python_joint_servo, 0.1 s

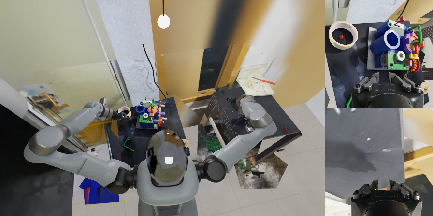R joints -139 -35 50 59 -50 12 17, 644 -605 27, 66 5 -75, 12 98 17, 25. L joints 85 46 -25 -109 -150 41 13, 436 231 195, 22 -50 -84, -10 -87 49, 24. Camera -173 16 1247, 54 -3 -84, -8 -100 -2
right.servo_j([-2.421, -0.603, 0.878, 1.023, -0.870, 0.215, 0.295])
right.gripper.move(0.025)
left.servo_j([1.482, 0.803, -0.438, -1.907, -2.617, 0.707, 0.227])
left.gripper.move(0.024)

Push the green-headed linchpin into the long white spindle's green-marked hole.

right.servo_j([-2.395, -0.534, 0.836, 0.950, -0.854, 0.250, 0.137])
right.gripper.move(0.024)
left.gripper.move(0.025)
